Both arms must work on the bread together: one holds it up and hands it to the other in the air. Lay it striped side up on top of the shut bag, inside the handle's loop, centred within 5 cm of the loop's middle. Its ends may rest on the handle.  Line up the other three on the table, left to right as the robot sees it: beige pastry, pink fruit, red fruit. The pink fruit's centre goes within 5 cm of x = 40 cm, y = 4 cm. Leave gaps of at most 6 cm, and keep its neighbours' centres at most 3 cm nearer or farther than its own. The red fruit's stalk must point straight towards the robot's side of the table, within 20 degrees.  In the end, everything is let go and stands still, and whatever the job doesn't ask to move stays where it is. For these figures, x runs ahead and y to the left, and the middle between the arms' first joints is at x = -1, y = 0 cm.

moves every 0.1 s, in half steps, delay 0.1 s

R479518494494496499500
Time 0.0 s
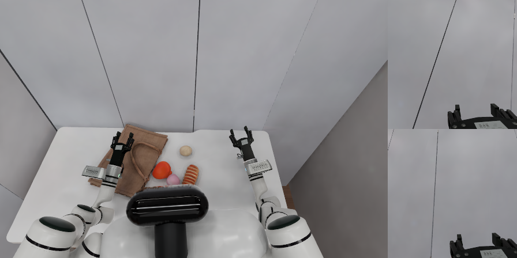C552 R554693405474470592596498527060e564675302 L429696399518469593593473473060e419674300

R459534491490492500500
R440554484480488501500
R434564483473486502500
R441566478465492504500
R439572479456492509500
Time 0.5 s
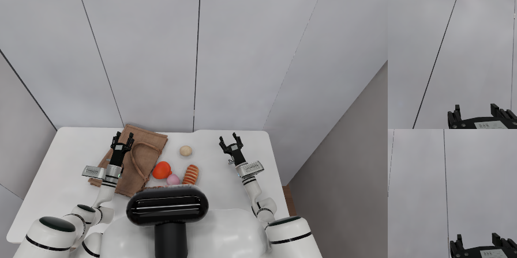C552 R540705402464486592593505537060e561679291 L429696399518469593593473473060e419674300

R453560480454498506500
R463556481450502506500
R472542483453506504500e566488461
R481534482455506500500e604472499
R487534480454506498500
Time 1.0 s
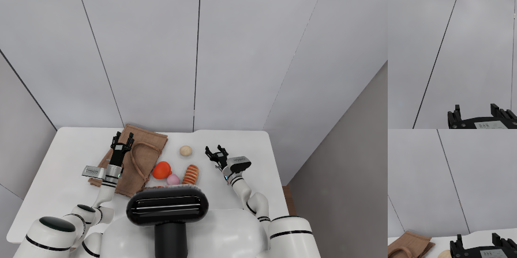C552 R525723396462529588590532528060e569678280 L429696399518469593593473473060e419674300

R489526484456506495500
R482520485455506492500
R478516484451508492500
R470508483449508491500
R465504480449510491500
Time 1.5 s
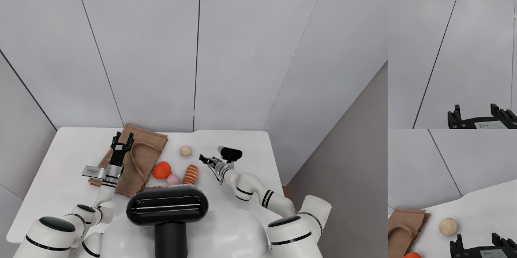C552 R520731390470565570592538504060e586663302 L429696399518469593593473473060e419674300

R461500477449510489500
R460502475449510489500
R459500477451512490500
R454500474451512490500
R457498476461510491500
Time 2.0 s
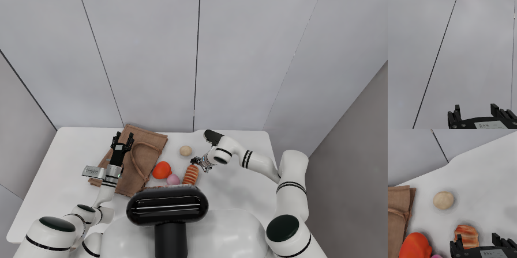C552 R511734381482593531594526477060e571646327 L429696399518469593593473473060e419674300

R465498480469508491500
R484502487483504495500
R492500497
hold
hold
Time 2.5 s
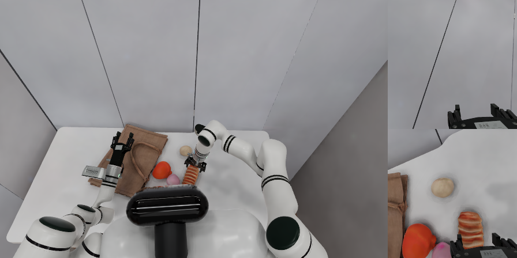C552 R506734378488598515594517469060e556643333 L429696399518469593593473473060e419674300

hold
R497530504
R494558511498504502500
R492570509
R491570507
R489554504
R490538500
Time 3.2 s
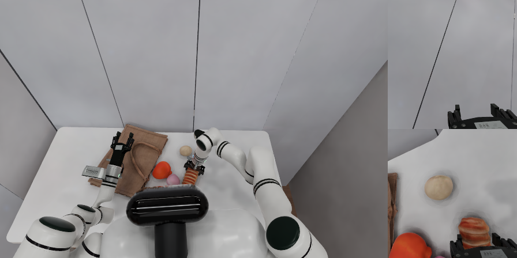C552 R505749381487598514593517467060e548649331 L429696399518469593593473473060e419674300

R492518501500500500494
R498506498500500500494
R498498500500500500487
R500498500500500500487
R500500502500500500487
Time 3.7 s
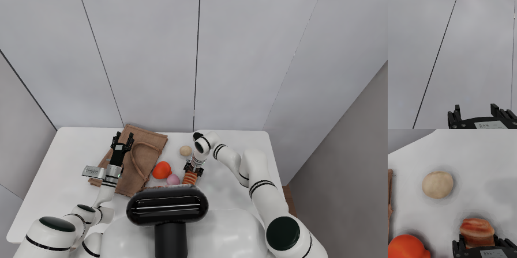C552 R504751380487598514593517467050e545650330 L429696399518469593593473473060e419674300

R500500502500500500487
R500500502500500500494
R498500500500500500494
R498500500500500500494
R498500500500498500504
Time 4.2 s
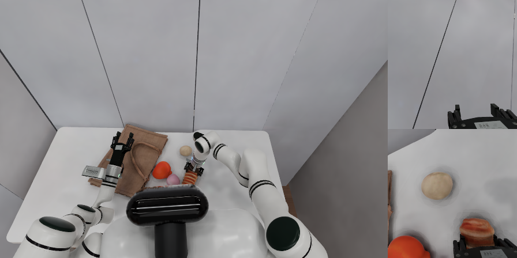C552 R504751381487598514593517467049e545650330 L429696399518469593593473473060e418674300

hold
hold
hold
R500488500500504500500 L510504500495510505500
R500474500 L520508499490520512500
R501444508501516504500 L524508502484532522500
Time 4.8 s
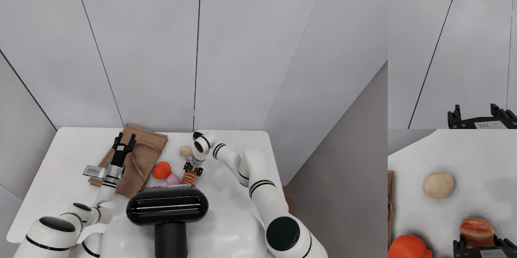C552 R503749380487598514592517466049e546649330 L432697399524473593592474469060e414671302

R500420512503532507500 L532510501481540527500
R496418522501548508500 L537508498478542533500
R493430527498560510500 L541508495478542535500
R493442531497562508500 L544504493477540537500
R491450529495560507500 L548504492475536538500
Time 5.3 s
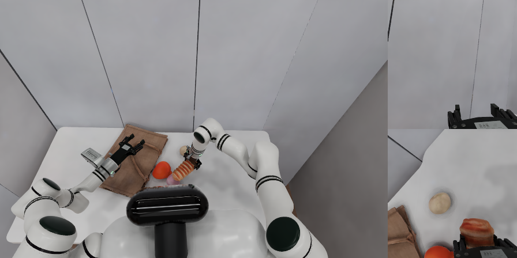C552 R501732384487597518567522430049e550643333 L444702396560502580580487441060e396651313

R496458524493552505500 L553502487475536540500
R495460515493538503500 L553498485476534543500
R497476508498520502500 L558498480476532545500
R499492504 L561496478476530545500
R504500501 L563494474476530545500
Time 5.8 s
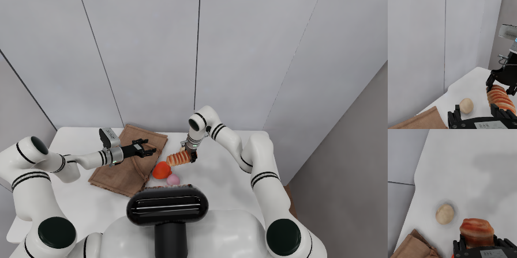C552 R499723388489598518538521410049e545638335 L458706390571546553562494422060e399620326

R506500501 L568494473478528547500
R506500501 L570492469482528548500
R506500503 L575490464482528548500
L564494468485522538500
L557492475491522529500
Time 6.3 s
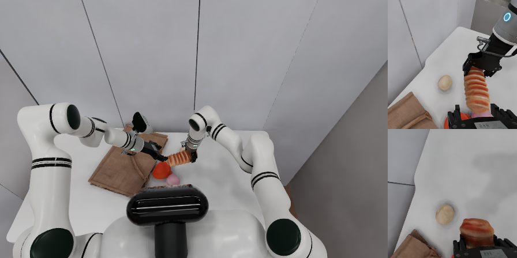C552 R500723388489598518538521410049e545638335 L473707381553581525548496412060e426596332

L527500482495512515500
L515498493501508504500
hold
hold
hold
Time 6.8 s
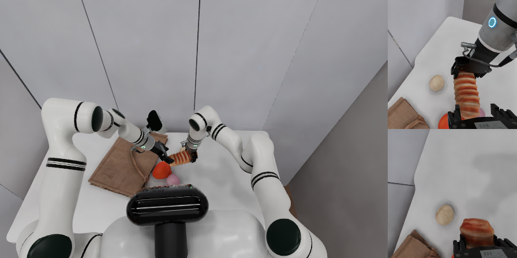C552 R500723389489598518538521410049e545638335 L478707378546587519541497409060e439593331

hold
L507524507501502504500
L514546515501502506500
L523558508
L525558506
L520546501
L514534498
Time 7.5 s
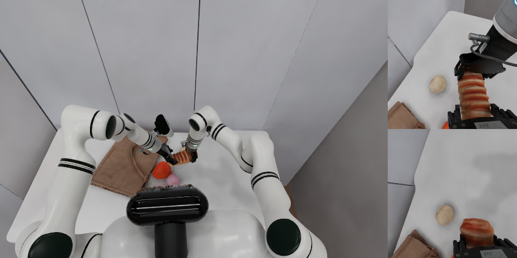C552 R500723389489598518538521410049e545638335 L482717382544588519541499409060e443602333

L508518499500500500494
L502506498500500500494
L500502500500500500487
L500502500500500500487
L500502500500500500487
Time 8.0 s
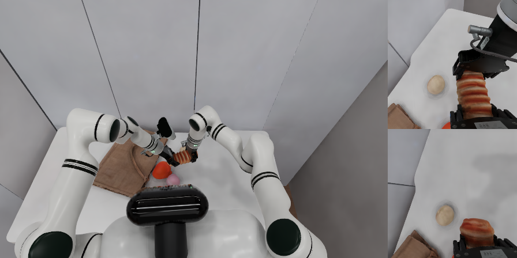C552 R500723389489598518538521410049e545638335 L484720382544588519540499408050e445605334

L500500500500500500487
L500500500500500500494
L500500500500500500494
L500500500500500500494
L500500500500500500504
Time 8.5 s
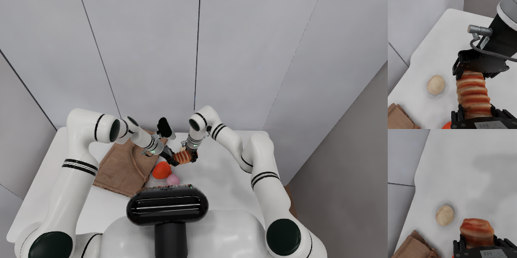C552 R500723389489598518538521410049e545638335 L484720382544588519540499408048e445605334

hold
hold
R498500500500500500514
R498500500500500500511
R500500500500500500507
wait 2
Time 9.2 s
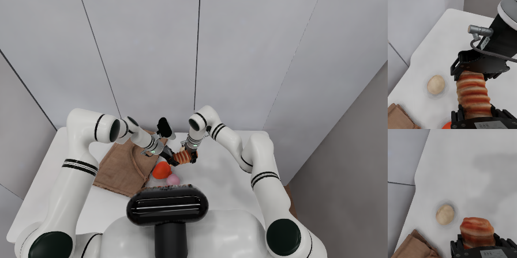C552 R500723389489598518538521410058e546638335 L484720382544588519540499408048e445605334

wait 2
R503488496
R503476494
R512460500505492505500
R521450506510488510500
R492498509527472511500 L490500500505492509500
R454548508541458511500 L480498499507484517500
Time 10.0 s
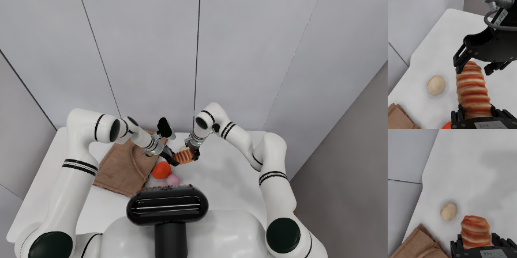C552 R501716389483596525544529415058e554638335 L483721382543588520541500409048e445604334

R434556485533460510500 L471494505509470518500
R435538477525468508500 L461492514509458516500
R458516485513482504500 L450496518508448512500
R487506492502494502500 L446502521507442507500
R501504496 L436506528508438503500
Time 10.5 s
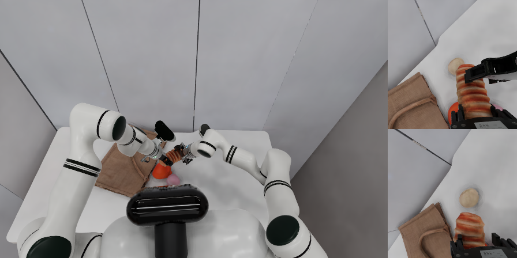C552 R489724389469586540561550439059e561649329 L473721383520591536570512430048e449598331

R505504497 L437510526508438499500
L433520521507438497500
L433526521507438495500e479538515
L447534515508440491500
L451542514510442491500
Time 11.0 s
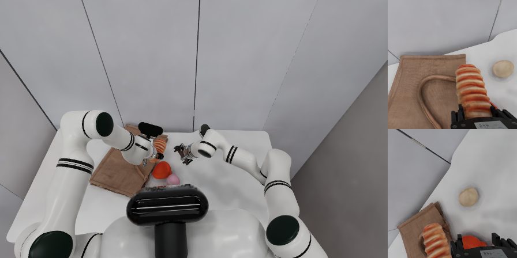C552 R489724388469586540561550438059e561649329 L458725390498588548598511483048e441605334

L456554511512442488500
L461564505515444486500
L472568497514456488500
L483568493514466490500
L493554491509480493500
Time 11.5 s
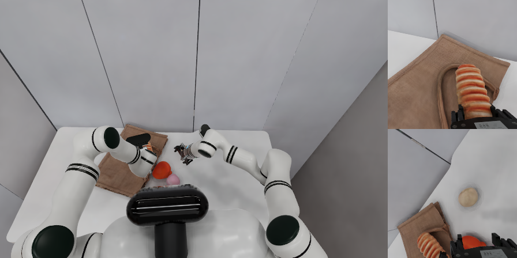C552 R489724388469586540561550438059e561649329 L448738393483582555594497533048e440622336

L498540489507488495500
L501520492503496496514
L501510494498500500512
L502502498500500500508
hold
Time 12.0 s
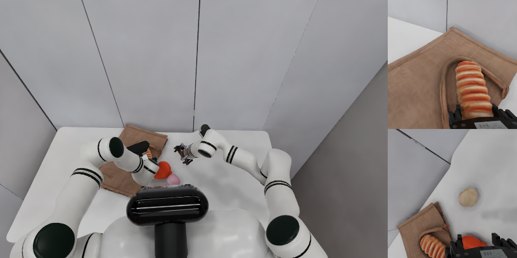C552 R489724388469586540561550438059e561649329 L447745392481580557591493540057e441631335

hold
hold
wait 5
L501492492
L504482487
R483508483 L503456480498502498500
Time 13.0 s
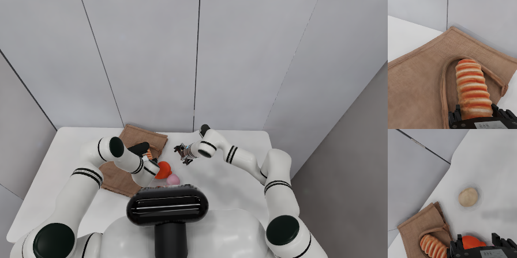C552 R489724388469586540561550438059e561650329 L448744390481580557591493540058e440628335

R465514468 L502434474497504493500
R442522445 L473414493491510484500
R432526436 L445402511484516475500
R436522438 L417394522499500492500
R444516448 L418398514510488510500
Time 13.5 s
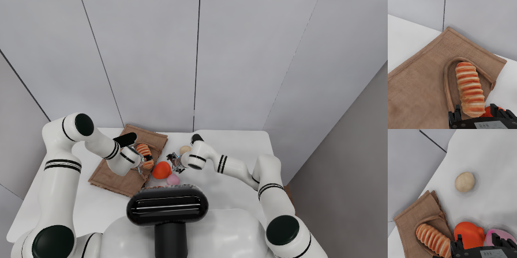C552 R480729378470587540560550438059e555654327 L442727385495587550593486534058e427608335

R468508472 L446420505513490517500
R484502487 L459432505517486519500
L480464501510492512500
Re497490508 L498488502e498500500
Re499490508
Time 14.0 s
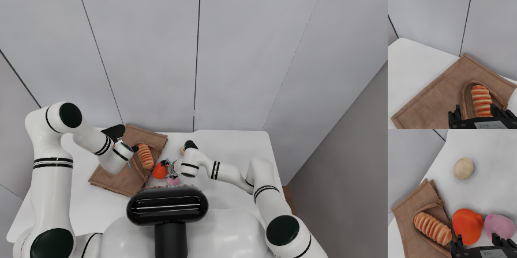C552 R474731373469587539561550438059e551656326 L432711386481580557591493540058e425597332

R501498504 L496500499
hold
hold
hold
hold
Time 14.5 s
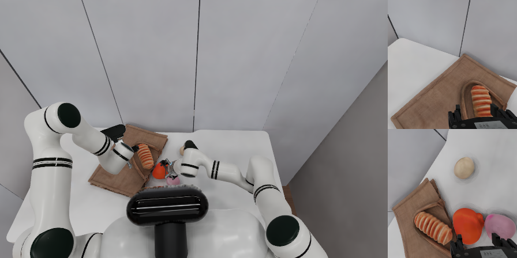C552 R474731373469586540561550438059e551655327 L432711386481580557591493540058e424597332

hold
hold
hold
R492524511503494496500
R486548522505488493500
R480558521503492496500
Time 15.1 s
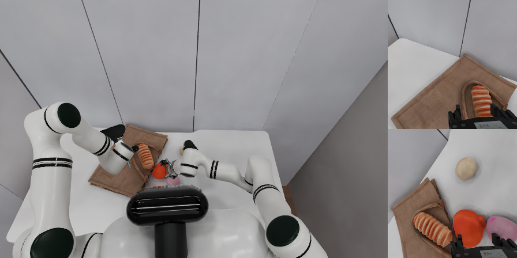C552 R474734375470586540564550441059e549655327 L431711386481580557591493541058e424597332

R476558520
R483546513
R493538505
R500500500500500500500
R500500500500500500500
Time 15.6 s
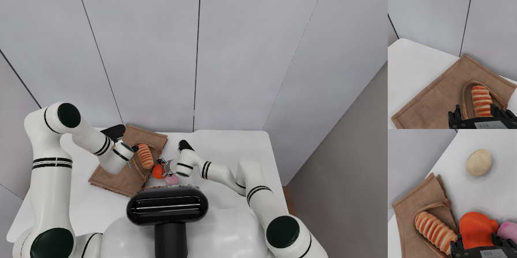C552 R469739380467585542565552445059e543657326 L431711386481580557591493541058e424597332

R496512510
R494504501
R494500497
R496500497
R496500497
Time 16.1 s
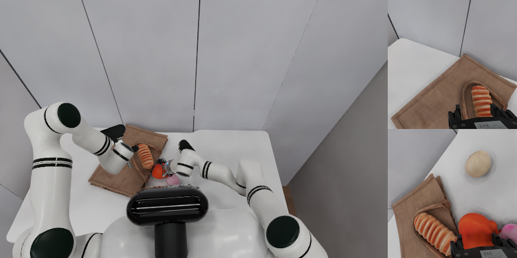C552 R469740381467585542565552445059e543656326 L431711386481580557591493541058e424597332

R496500497
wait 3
R503488494 L511506498499484492500
R508476489 L521512497497468483500
R534454494500496502500 L536518494496452475500
R555436497497492506500 L544522491495440469500
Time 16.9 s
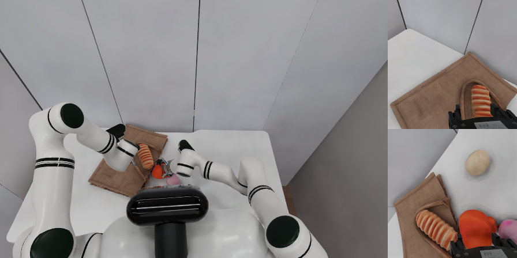C552 R469736378466585541565552446059e547655326 L434713385478583552582486556058e426598333

R583440535498482502500 L549526488493436468500
R598450568500474500500 L547526488493432468500
R603456595512474492500 L547528486492432466500
R599466598519472483500 L545528485492434466500
R580474599527462472500 L543526487494432466500
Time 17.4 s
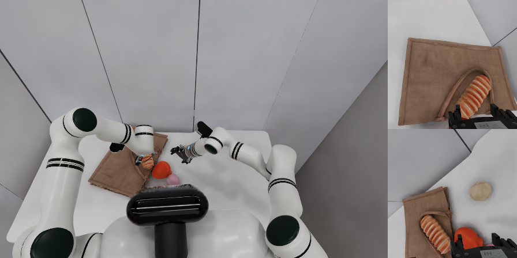C552 R489724389459585533579551466059e564645331 L446718383479592534527472592058e431605335

R573480604537458464500 L545528487494432466500
R555490591539456460500 L545528487491434468500
R542498576540456458500 L545528485491434468500
R522504559540454458500 L545528487494434466500
R511508544537452460500 L544526489493436468500
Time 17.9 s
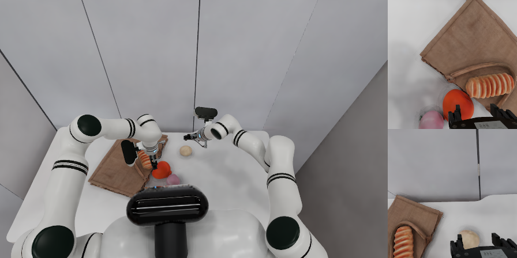C552 R504721412472583548596522518059e562639334 L458724381493598519459480589058e432613336

R502510527528460466500 L538520492494448475500
R498510514521470473500 L532516493495460479500
R495504505513482486500 L515510496498480487500
R496502499503494496500 L504504501
Le506494501
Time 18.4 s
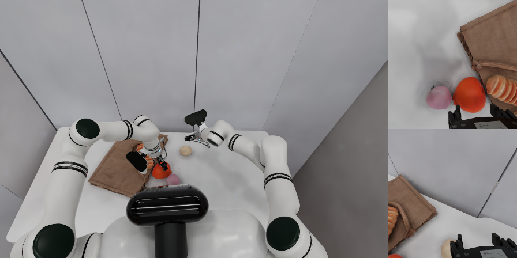C552 R504723417476579557589493546059e559639334 L466728379505599514428494569058e430617336

Le508494499
L503498505
L501498504
hold
hold
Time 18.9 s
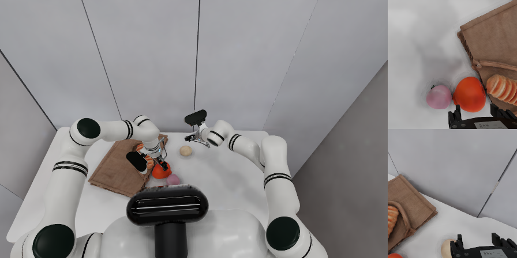C552 R504723417477579557589493546059e559639334 L466728379505599515428494569058e430616336

hold
hold
hold
L497524504
L494550509500500502500
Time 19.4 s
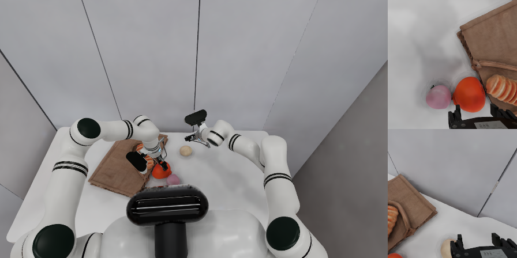C552 R504723417477579557589493546059e559639334 L466729380505599515427493569058e431618336

L495564503
L502566498
L502552498
L505538497
L505520497498500500494
